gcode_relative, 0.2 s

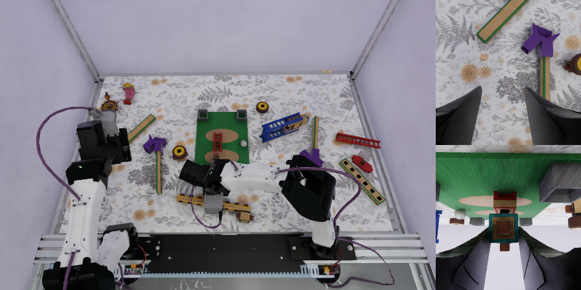R 255 29 65, 49 -2 -87, 1 100 -2, 31. L 269 339 172, 76 9 -64, 11 -99 -1, 53. Camera -169 11 944, 51 1 -86, 1 -100 -1

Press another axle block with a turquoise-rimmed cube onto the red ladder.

T1 G91 G1 X-0.5 Y0.2 Z-2.2 A-0.6 B0.1 C-0.1 S0.0
T2 G91 G1 X0.0 Y0.0 Z0.0 A0.0 B0.0 C0.0 S53.3
